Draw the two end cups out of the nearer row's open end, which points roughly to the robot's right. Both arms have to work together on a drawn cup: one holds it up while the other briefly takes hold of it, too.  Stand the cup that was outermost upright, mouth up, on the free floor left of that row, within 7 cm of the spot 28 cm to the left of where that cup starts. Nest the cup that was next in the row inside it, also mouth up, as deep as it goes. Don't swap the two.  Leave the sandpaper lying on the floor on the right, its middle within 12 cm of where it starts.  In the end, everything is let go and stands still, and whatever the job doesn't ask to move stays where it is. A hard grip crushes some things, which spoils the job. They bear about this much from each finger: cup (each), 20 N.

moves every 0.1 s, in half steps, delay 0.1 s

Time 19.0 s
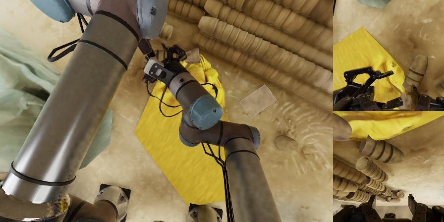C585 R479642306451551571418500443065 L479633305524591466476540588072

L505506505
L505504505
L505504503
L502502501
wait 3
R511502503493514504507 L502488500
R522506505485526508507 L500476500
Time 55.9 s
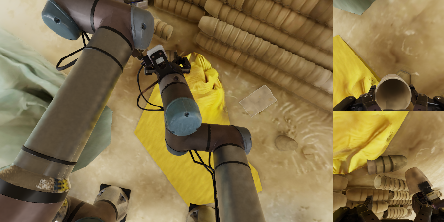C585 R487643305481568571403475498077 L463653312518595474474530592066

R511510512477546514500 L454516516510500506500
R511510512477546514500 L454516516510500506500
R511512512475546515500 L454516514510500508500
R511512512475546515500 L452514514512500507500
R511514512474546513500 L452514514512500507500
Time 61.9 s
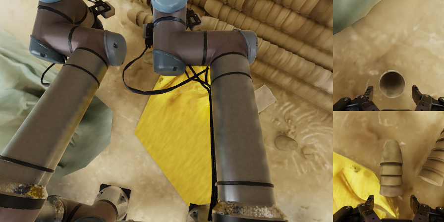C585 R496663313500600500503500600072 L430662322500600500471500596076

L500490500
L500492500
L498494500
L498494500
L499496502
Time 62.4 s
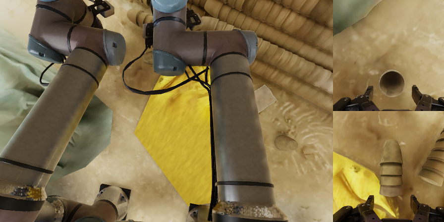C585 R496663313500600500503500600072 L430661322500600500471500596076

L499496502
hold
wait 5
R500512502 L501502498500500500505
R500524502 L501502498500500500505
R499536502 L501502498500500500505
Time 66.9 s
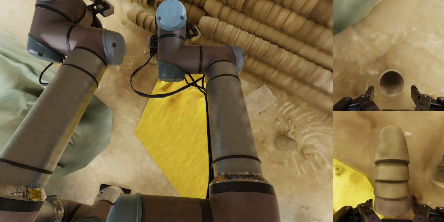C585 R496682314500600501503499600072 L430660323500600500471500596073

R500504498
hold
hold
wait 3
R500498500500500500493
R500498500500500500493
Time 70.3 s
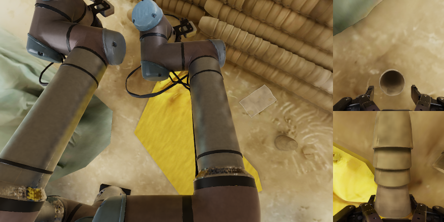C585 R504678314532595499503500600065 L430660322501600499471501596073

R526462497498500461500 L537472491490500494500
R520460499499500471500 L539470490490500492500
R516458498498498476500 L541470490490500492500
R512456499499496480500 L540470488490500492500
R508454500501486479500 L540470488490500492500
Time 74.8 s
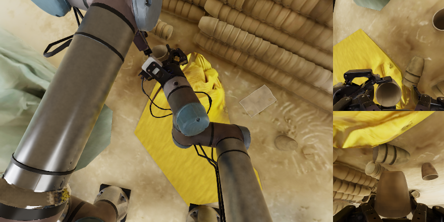C585 R482643308463552577409498459065 L476633308524591465476540588073

R493498498502486500500 L509500496
R495498497502486500500 L509500496
R495498497502488500500 L507500496
R495500497502488500500 L507500496
R495498497502488500500 L507500496
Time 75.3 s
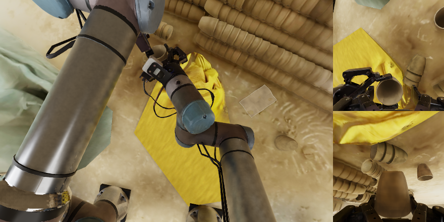C585 R480642307458551575412498452065 L477633307524591465476540588073

R495498497502488500500 L507500496
R495500497502488500500 L509500496
R495500497500488498500 L509500496
R495500497500488498500 L509500496
R495500497500488498500 L507500496
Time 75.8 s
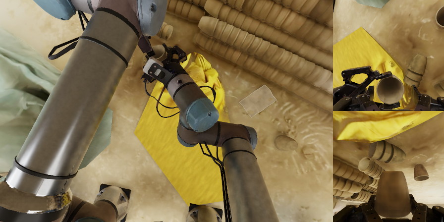C585 R479642307454550573415499447065 L478634306524591465476540588073

R496498499502488500500 L507500496
R498500499502492500500 L506498499
L504498499
hold
hold
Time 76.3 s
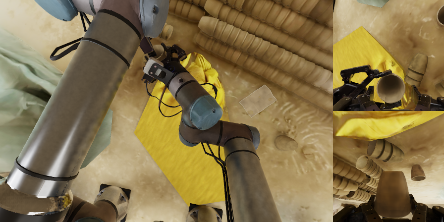C585 R479641307450550571418500443065 L479634306524591465476540588073

R502504500
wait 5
L503506497498500499500
L507512494
L509516494495500497500
L510520491495500495500
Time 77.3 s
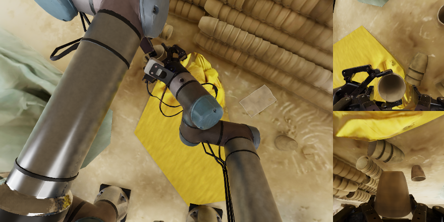C585 R479642307450550571418500443065 L480634306525590465476541588073

L509522494495500497500
L509524494495500497500
L507524494
L507522494496500499500
L505520495
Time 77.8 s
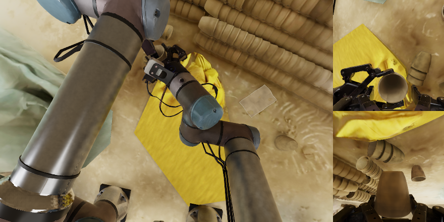C585 R479642307450550571418500443065 L481636305526589464477543587073

L505520495
L505518495
L503518495
L503516495
L503516495
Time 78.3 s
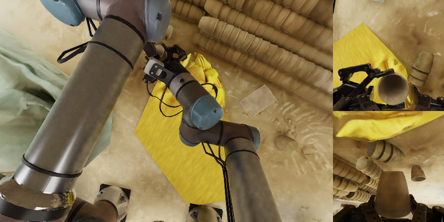C585 R479642307450550571418500443065 L482638304526589463477543587073

L503514495
L501512496
L501512496
L501512498
L501512498
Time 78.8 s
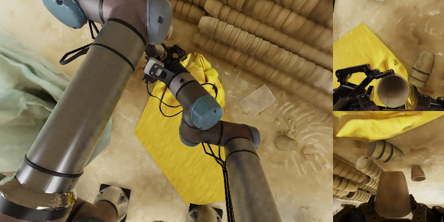C585 R479642307450550571418500443065 L482639303526589462477544587073

L503510497
L503510495
L503512495
L501512496
L501510496
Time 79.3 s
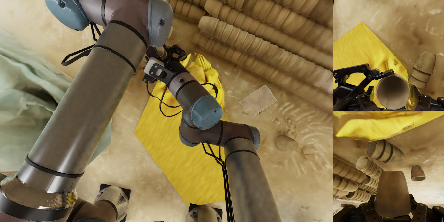C585 R479642307450550571418500443065 L482640303526589462477544587073

L501506498
L501504498
L500502500500500498492
L500502500500500498492
L500502500500500500492
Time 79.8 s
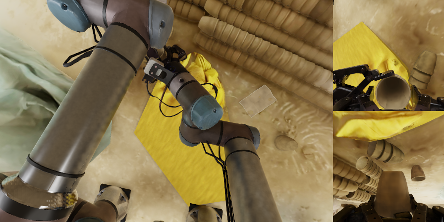C585 R479642307450550571418500443065 L483641303526589462477544587073

hold
hold
hold
hold
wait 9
R500500500500500500511
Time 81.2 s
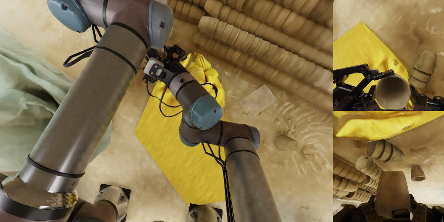C585 R479642307450550571418500443065 L483641303527589462477544587066

R500500500500500500511
R500500500500500500511
R500500500500500500511
R500500500498500500506
hold
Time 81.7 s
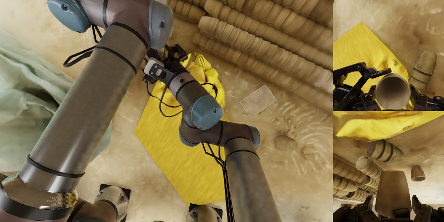C585 R479642307450550571418500443076 L483641303526589462477544587066

hold
hold
hold
hold
hold
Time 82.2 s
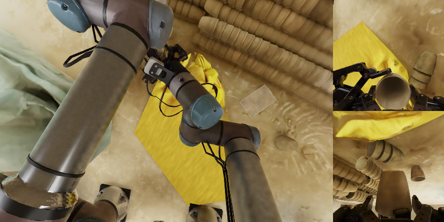C585 R479642307450550571418499443077 L482641303526589462477544587066

hold
R506494492 L494504508
R513488484 L488512518
R516484475 L482518525
R521482468 L477524531
R522480465 L473524532
R522478465 L469522531
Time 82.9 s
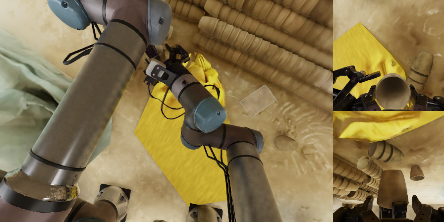C585 R481639304450550571418500443077 L481643306526589462477544587066

R522478465 L464520528503500503500
R522480465 L461516524505500505500
R522480465 L458514521508500506500
R522480465 L455512520510500508500
R522480465500500500510 L453510518510500508500
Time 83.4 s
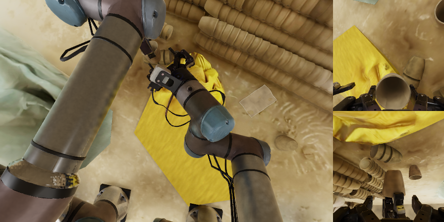C585 R485636299450550571418500443077 L476645309524590464476541588066

R522480465500500500510 L453508516512500507500
R522480465500500500510 L451502517512500507500
R522480465500500500510 L451504517512500507500
R523480467500500500505 L451504517512500507500
R523480467 L453504516512500507500
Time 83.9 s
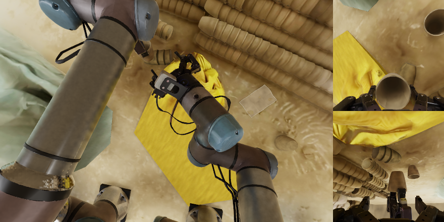C585 R488632294450550571418500443087 L469647312521593470475535590066

R521480468 L453504516512500507500
R520480466 L453504516512500507500
R516486473 L453504516512500507500
R510492481 L451502517513500509500
R505496488 L451502517513500509500
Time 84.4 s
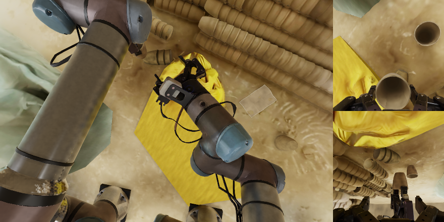C585 R491629290450550571418500443087 L463648314517595475474529592066

R502500493 L451502517513500509500
L451504517512500507500
L453504516512500507500
L453504516512500507500
L453504516512500507500
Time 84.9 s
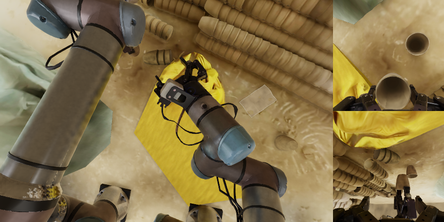C585 R491629289450550571418500443087 L455648317513597481472522594066

L451504517512500507500
L451504517512500507500
L451504517512498507500
L453502516512498507500
L462502514510500506500
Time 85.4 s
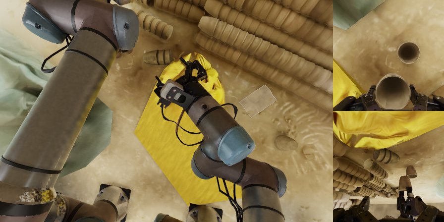C585 R491629289450550571418500443087 L448649319509599487472515595066

L466502511510500506500
L468502510508500506500
L469502510508500506500
L469500510508500506500
L469500510507500504500
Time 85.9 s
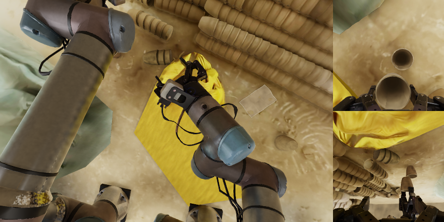C585 R491629289450550571418500443087 L444650321506599491471510595066

L471500509507500504500
L473500509507500504500
L475500508505500503500
L477500506505500503500
L479500505
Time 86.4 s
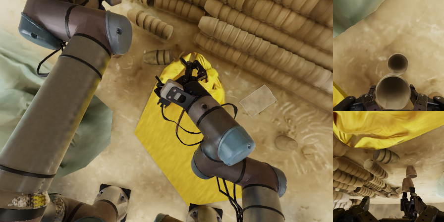C585 R491629289450550571418500443087 L440650322503600494471506596066

L481500505505500503500
L483500504
L484500504
L486500503
L486500503504500501500
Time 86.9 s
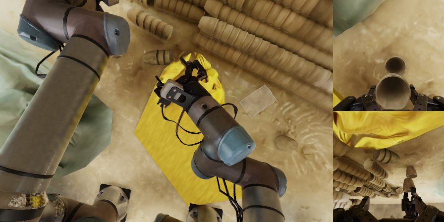C585 R491629289450550571418500443087 L438650323502600496471504596066

L488498503
L488498503
L488498503502500501500
L488498503
L488500503503500503500
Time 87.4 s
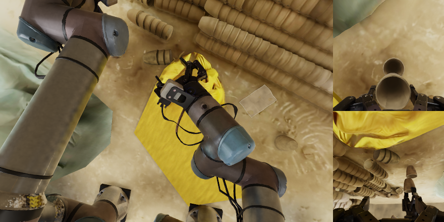C585 R491629289450550571418500443087 L437651323502600497471503596066

L488500503
L488500503
L490500502
L490498502502500501500
L488498503
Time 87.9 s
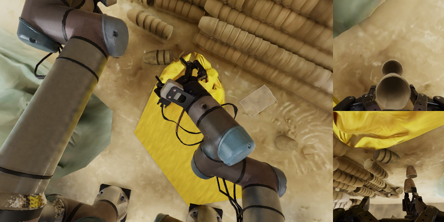C585 R491629289450550571418500443087 L436651324500600498471502596066

L490498502
L492498502
L494498500
L496498499
L496498499
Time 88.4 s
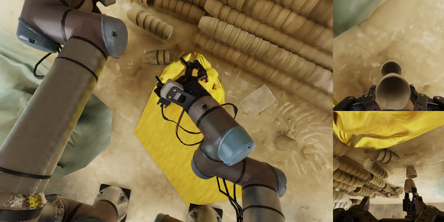C585 R491629289450550571418500443087 L435651324500600499471501596066

hold
hold
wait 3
L493510498
L484518496
L477526491
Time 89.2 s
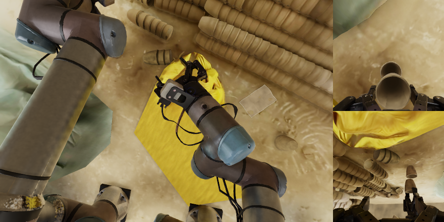C585 R491629289450550571418500443087 L434651324500600499471501596066

L473530490
L475536490
L477538491
L484544494
L491548496
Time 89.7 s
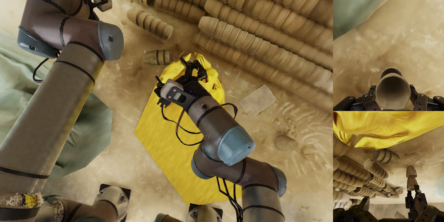C585 R491629289450550571418500443087 L430655323500600500471500596066

L495552497
L498554499
L500556498
L500556500
L500552500
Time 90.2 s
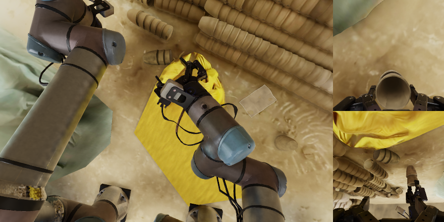C585 R491629289450550571418500443087 L429662322500600500471500596066

L500546500
L500538498
L500532498
L500528498
L500526498
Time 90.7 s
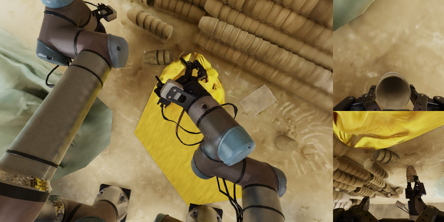C585 R491629289450550571418500443087 L429667322500600500471500596066

L500522500
L500516500
L500514500
L500510498
L500510498500500500522
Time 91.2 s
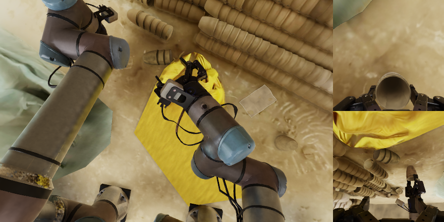C585 R491629289450550571418500443087 L429669323500600500471500596066

L500508498500500500522
L500508498500500500522
L500506498500500500522
L500506500500500500510
L500504500
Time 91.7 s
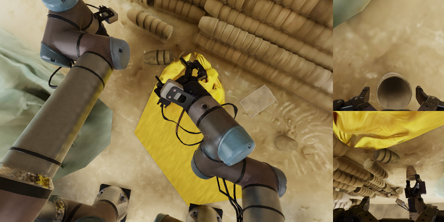C585 R491629289450550571418500443087 L429670322500600500471500596088

hold
hold
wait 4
L500488500
L500476500
L500464500
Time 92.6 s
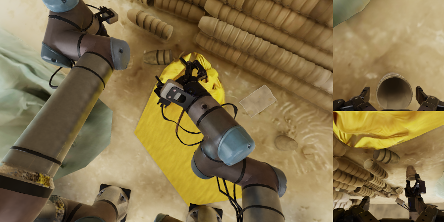C585 R491629289450550571418500443087 L429670322500600500471500596087

L500454502
L500448502
L500448502
L500446500
L500446500
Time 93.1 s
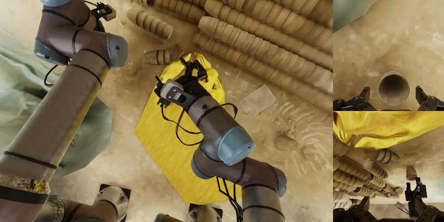C585 R491629289450550571418500443087 L429664322500600499471501596087

L500446500
L500446500
L500446502
L500446502
L500446502
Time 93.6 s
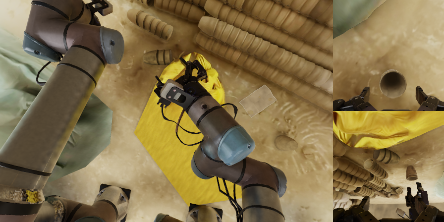C585 R491629289450550571418500443087 L429657322500600499471501596087

L500446500
L500458500
L500468500
L500480500
L500486500
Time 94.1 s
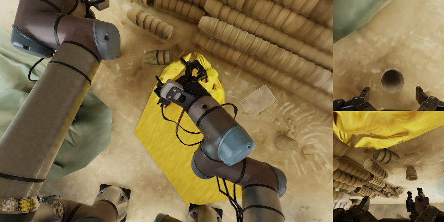C585 R491629289450550571418500443087 L429652322500600499471501596087

L500490500
L500492500
L500494500
L500496500
hold
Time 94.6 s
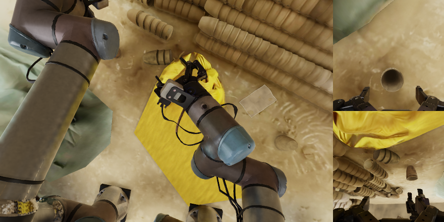C585 R491629289450550571418500443087 L429650322500600500471500596087

hold
hold
hold
hold
hold
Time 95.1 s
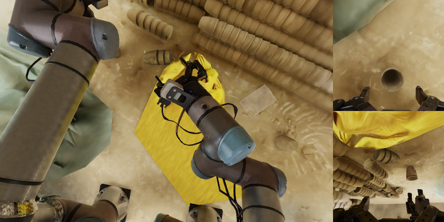C585 R491629289450550571418500443087 L429650322500600500471500596087

hold
hold
hold
hold
hold
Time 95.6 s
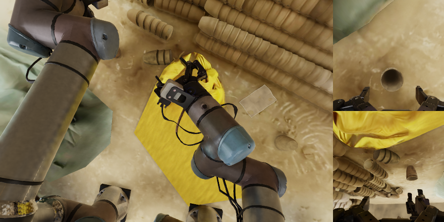C585 R491629289450550571418500443087 L429650322500600500471500596087

hold
hold
hold
hold
hold
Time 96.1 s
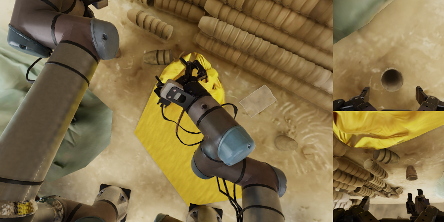C585 R491629289450550571418500443087 L429650322500600500471500596087

done
